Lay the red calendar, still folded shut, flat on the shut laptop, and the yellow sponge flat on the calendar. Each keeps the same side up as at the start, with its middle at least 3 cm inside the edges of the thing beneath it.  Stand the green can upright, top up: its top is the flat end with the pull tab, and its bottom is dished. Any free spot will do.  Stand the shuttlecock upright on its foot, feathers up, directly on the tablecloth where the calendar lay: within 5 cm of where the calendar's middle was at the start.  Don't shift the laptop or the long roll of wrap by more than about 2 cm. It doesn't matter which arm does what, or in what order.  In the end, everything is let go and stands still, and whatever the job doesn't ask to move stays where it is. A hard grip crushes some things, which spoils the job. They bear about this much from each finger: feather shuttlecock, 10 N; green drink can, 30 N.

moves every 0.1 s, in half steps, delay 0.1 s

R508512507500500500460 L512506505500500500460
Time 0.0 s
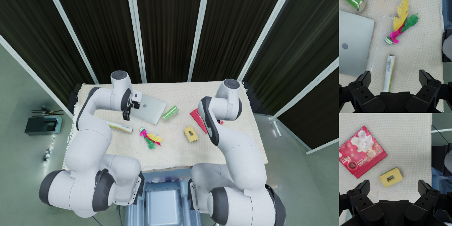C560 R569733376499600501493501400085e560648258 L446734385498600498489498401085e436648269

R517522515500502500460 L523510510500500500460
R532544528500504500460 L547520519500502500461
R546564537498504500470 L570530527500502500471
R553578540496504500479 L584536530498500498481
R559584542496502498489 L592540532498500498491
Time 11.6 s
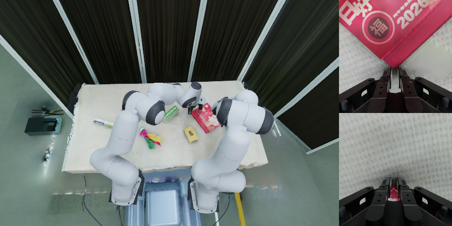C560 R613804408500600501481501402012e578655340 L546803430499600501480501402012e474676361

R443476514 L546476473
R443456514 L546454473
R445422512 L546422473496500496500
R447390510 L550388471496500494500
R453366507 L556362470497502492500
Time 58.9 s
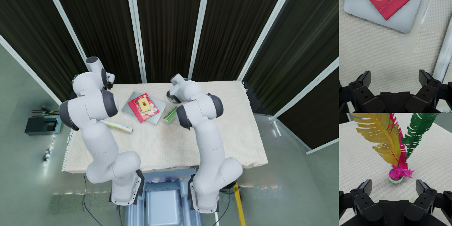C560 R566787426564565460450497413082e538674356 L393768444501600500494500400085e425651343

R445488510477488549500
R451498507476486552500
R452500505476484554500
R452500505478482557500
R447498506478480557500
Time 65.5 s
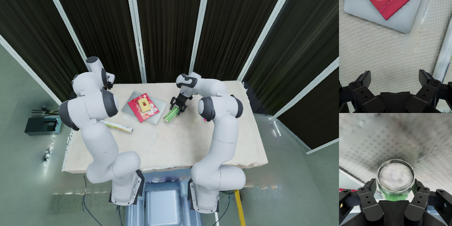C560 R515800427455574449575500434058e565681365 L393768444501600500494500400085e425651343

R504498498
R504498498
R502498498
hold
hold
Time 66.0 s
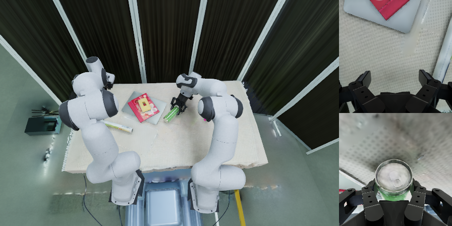C560 R515800427456574450575500434054e565680365 L393768444501600500494500400085e425651343

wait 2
R498496500
R500492500
R500472500
R500454500
R498430498
R498412494
R499420492
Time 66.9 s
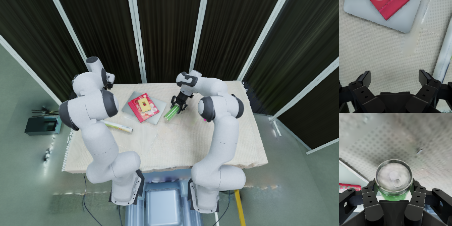C560 R516794428456575451576501435054e565678363 L393768444501600500494500400085e425651343

R499434492
R497460490494502500500
R497480490494502502500
R497492490494504502500
R497496492494504502500
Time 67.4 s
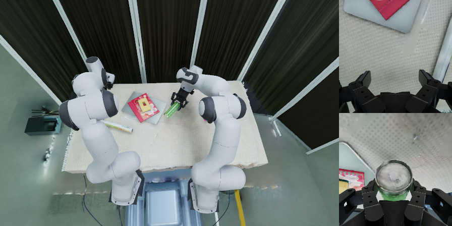C560 R516785428457576451576501435054e564672359 L393768444501600500494500400085e425651343

R496496494494504502500
R496494496494504502500
R496494498494502502500
R498494498
R498496500
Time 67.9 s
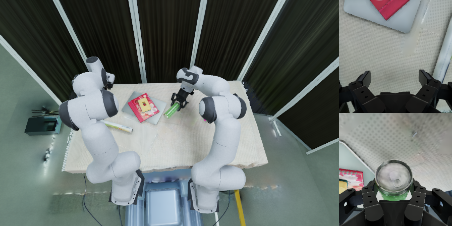C560 R515785426457575450575500434054e564672359 L393768444501600500494500400085e425651343

hold
R498500504
R498502506
R500502506
R500504506
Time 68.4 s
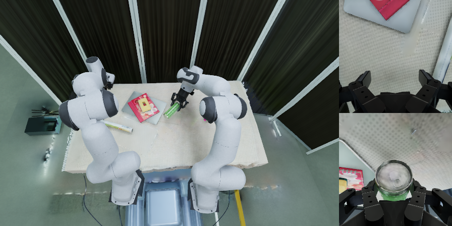C560 R515784426456574449575499434054e565672359 L393768444501600500494500400085e425651343

R500504504
R500506504
R500506502
R500504502
hold
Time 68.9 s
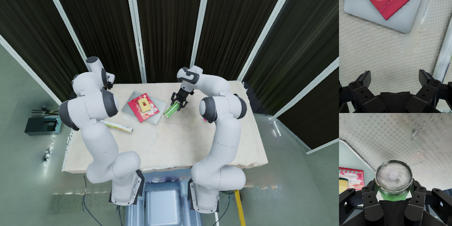C560 R515784427456574449575500434054e565673360 L393768444501600500494500400085e425651343

hold
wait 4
R500500498504500496500
R500498496509500493500
R502496496521500481500
R504494494532500472500
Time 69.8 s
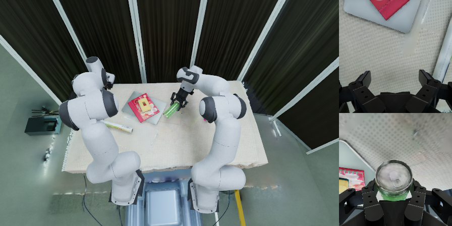C560 R515785427456575450575500434054e564672359 L393768444501600500494500400085e425651343

R507488488539500465500
R509482481543498461500
R514480477545500459500
R520480473547500457500
R524482474547500457500
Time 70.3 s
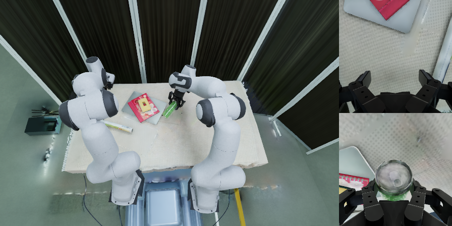C560 R512784429472591468575500434054e559664351 L393768444501600500494500400085e425651343

R526482474547500459500
R524482474547500461500
R524482476545500461500
R522482475545500461500
R520480477547500463500
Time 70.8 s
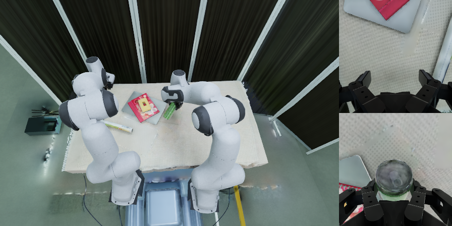C560 R513782428497600494575498434054e552655340 L393768444501600500494500400085e425651343

R517478479547500465500
R515478479547500465500
R513478479544500467500
R511478479544500469500
R507478480544498469500
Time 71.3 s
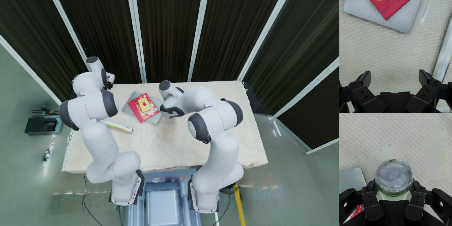C560 R514779427522595521575497434054e547651332 L393768444501600500494500400085e425651343

R507478480542498469500
R507480480542500469500
R509478479540500467500
R511486481536500470500
R511496483532500474500
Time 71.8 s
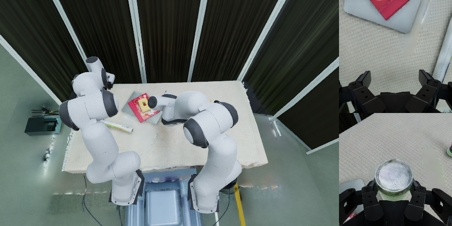C560 R513776426541579546575499434054e542650328 L393768444501600500494500400085e425651343

R511512485521500481500
R513522489513500489500
R513528491507498492500
R513528493504498494500
R512520495504498494500
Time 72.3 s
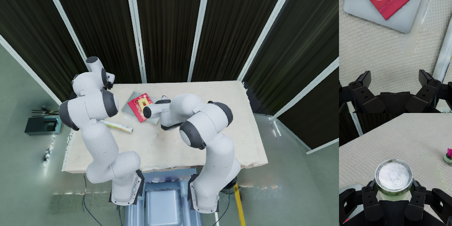C560 R513778425548568555575500434054e538651328 L393768444501600500494500400085e425651343

R509520493
R506520494
R506518494
R506514494
R506510496
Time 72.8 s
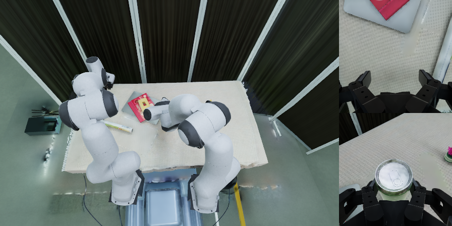C560 R514780425549567556575500434054e537652330 L393768444501600500494500400085e425651343

R504508496
R504508496
R504508494
R504508494
R504508494
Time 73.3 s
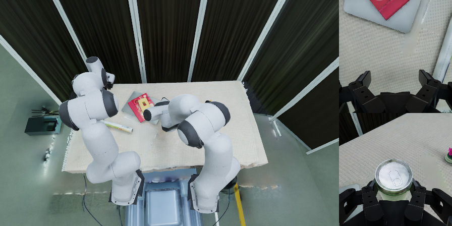C560 R514780425549566557575500434054e537653330 L393768444501600500494500400085e425651343

R504508494
R505508492
R505508492
R502504496
R500500500
R500500500500500500531
R500500500500500500531
R500498500500500500528
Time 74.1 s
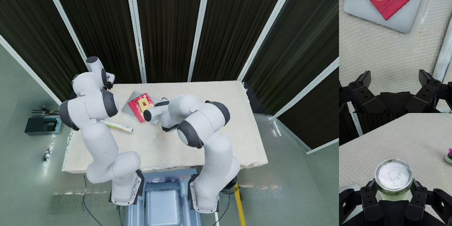C560 R514781425549566557575500434061e536653330 L393768444501600500494500400085e425651343

R498494502500500500519
R496488504502500500510
R496488504
R496488504
R496488504
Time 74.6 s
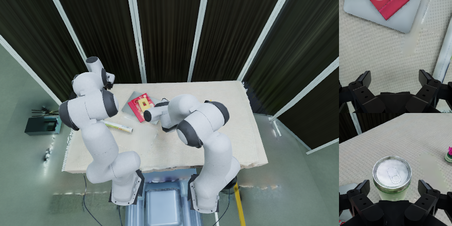C560 R515782425550566556575500434085e536653330 L393768444501600500494500400085e425651343

R498488502
R500490500
R500494500
R502498498
hold
